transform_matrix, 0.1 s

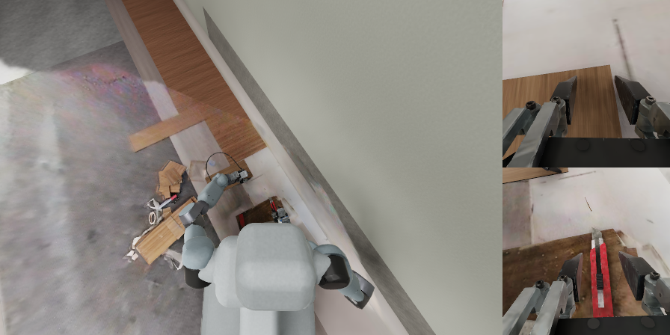R 291 -115 85, 68 23 -70, 32 -95 1, 41. L 538 62 16, 37 -61 -70, -91 -40 -13, 41. Camera 67 48 1481, 34 0 -94, 1 -100 0
right matrix: 0.658 0.322 0.681 0.291 0.229 -0.947 0.227 -0.115 0.718 0.006 -0.696 0.085; gripper: 0.041
left matrix: 0.200 -0.909 0.367 0.538 -0.687 -0.397 -0.609 0.062 0.699 -0.130 -0.703 0.016; gripper: 0.041

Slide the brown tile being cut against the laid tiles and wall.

right matrix: 0.658 0.322 0.681 0.291 0.227 -0.947 0.228 -0.115 0.718 0.005 -0.696 0.085
left matrix: 0.202 -0.909 0.364 0.525 -0.681 -0.397 -0.615 0.066 0.704 -0.124 -0.699 0.039; gripper: 0.040
